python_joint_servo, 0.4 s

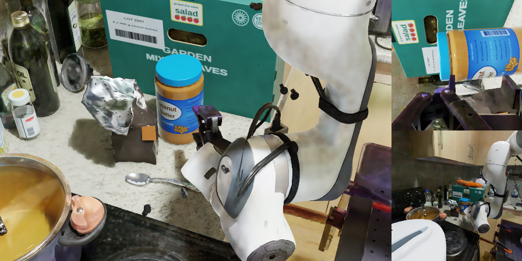R joints 14 25 6 -146 -108 97 83, 496 -64 137, 62 -77 -14, -4 15 -99, 58. Camera 230 580 740, 29 -69 -67, -92 -39 0
arm.servo_j([0.252, 0.432, 0.107, -2.555, -1.891, 1.702, 1.448])
arm.gripper.move(0.058)

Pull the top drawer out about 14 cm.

arm.servo_j([0.249, 0.243, 0.068, -2.784, -2.064, 1.959, 0.664])
arm.gripper.move(0.035)
